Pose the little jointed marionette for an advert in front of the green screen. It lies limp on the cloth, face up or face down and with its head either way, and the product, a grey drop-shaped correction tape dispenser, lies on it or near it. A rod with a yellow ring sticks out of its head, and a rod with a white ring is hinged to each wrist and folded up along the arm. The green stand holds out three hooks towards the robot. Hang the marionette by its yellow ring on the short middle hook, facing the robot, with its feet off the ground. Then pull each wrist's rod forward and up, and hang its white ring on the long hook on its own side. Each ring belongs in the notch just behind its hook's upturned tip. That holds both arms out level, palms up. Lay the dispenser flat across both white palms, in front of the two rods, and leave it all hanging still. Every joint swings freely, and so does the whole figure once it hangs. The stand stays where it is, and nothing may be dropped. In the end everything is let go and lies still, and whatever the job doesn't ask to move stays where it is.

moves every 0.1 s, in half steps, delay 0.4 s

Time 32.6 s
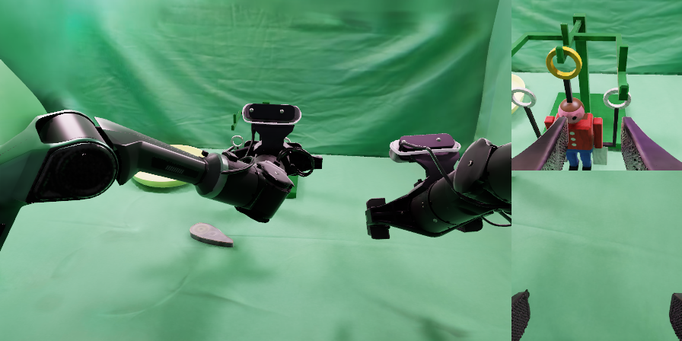C528 R553601387495571570600501506099 L505593437508523597600500492039

L510502511500506500500
L506504511
L504506510
L501508508
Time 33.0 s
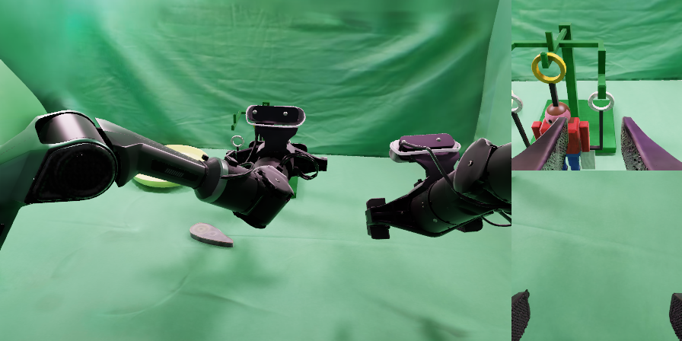C528 R553601387495571570600501506099 L508592436513518597599499486039

L501508506
L501508506
L501506504
L498504502
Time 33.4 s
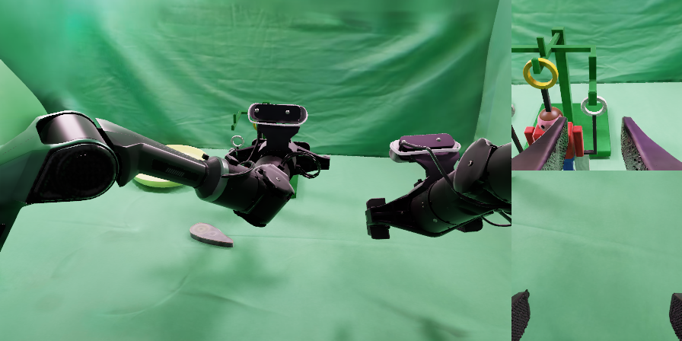C528 R553601387495571570600501506099 L509591436515518597599499485039

hold
hold
hold
L502502514
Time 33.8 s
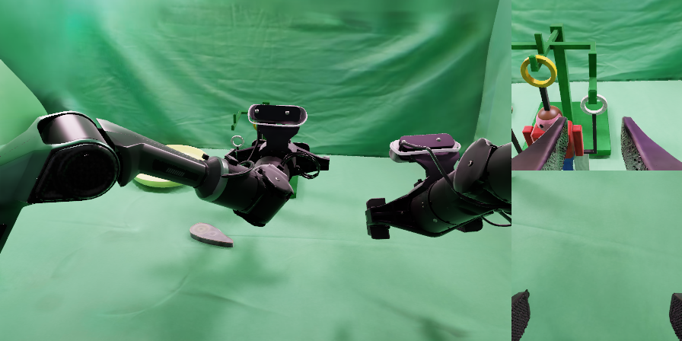C528 R553601387495571570600501506099 L509592437516519597599499484039

L504504526
L505504534
L503504534
L504504526
L505502519
L505502517
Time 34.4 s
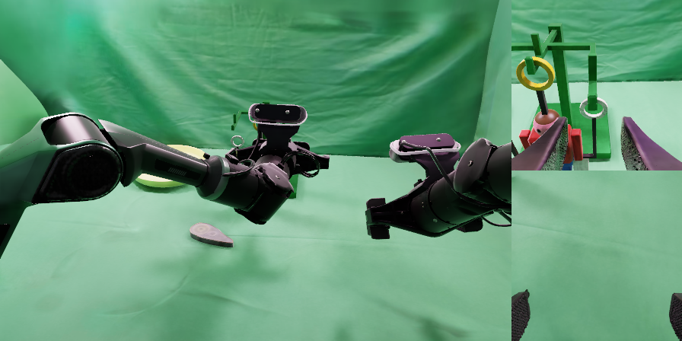C528 R553601387495571570600501506099 L510593440516519597599499484039

L505502517
L505502515
L504502514
L504500512
